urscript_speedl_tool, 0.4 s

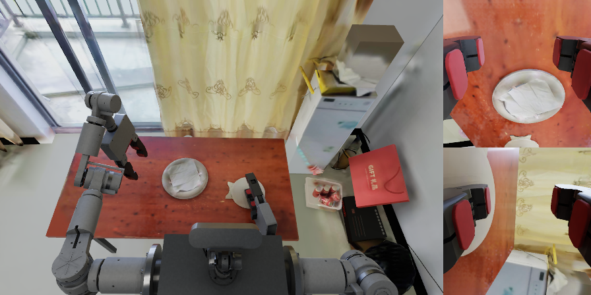R 166 1219 594, -24 22 95, -4 -98 22, 106. L -382 1172 671, 14 99 -2, 24 -1 97, 106. Camera 1295, 2 83 56, 100 -2 0

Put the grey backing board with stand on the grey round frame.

speedl(in_tool([-0.002, -0.010, -0.045, -0.01, -0.02, 0.02]), a=5) # right
rq_move(0) # right
speedl(in_tool([0.000, 0.000, 0.000, 0.00, 0.00, 0.00]), a=5) # left
rq_move(0) # left
